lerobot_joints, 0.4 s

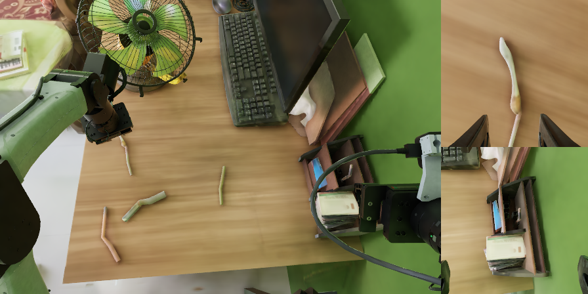R joints -44 55 77 -76 -19 -37, 189 -338 298, 62 -15 -77, -8 -99 13, 98. L joints -10 123 97 -56 -6 -32, 441 168 59, 17 8 -98, 38 -93 -1, 39. Camera 95 -61 675, 43 -6 -90, -7 -100 3
{"right_j1.pos": -44.2, "right_j2.pos": 55.3, "right_j3.pos": 76.9, "right_j4.pos": -76.4, "right_j5.pos": -19.1, "right_j6.pos": -36.5, "right_grip.pos": 100, "left_j1.pos": -10.4, "left_j2.pos": 122.7, "left_j3.pos": 97.4, "left_j4.pos": -56.1, "left_j5.pos": -6.2, "left_j6.pos": -31.9, "left_grip.pos": 39}

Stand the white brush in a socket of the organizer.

{"right_j1.pos": -44.2, "right_j2.pos": 55.3, "right_j3.pos": 76.9, "right_j4.pos": -76.4, "right_j5.pos": -19.1, "right_j6.pos": -36.5, "right_grip.pos": 100, "left_j1.pos": -10.1, "left_j2.pos": 124.1, "left_j3.pos": 94.2, "left_j4.pos": -52.1, "left_j5.pos": -6.1, "left_j6.pos": -31.6, "left_grip.pos": 33}
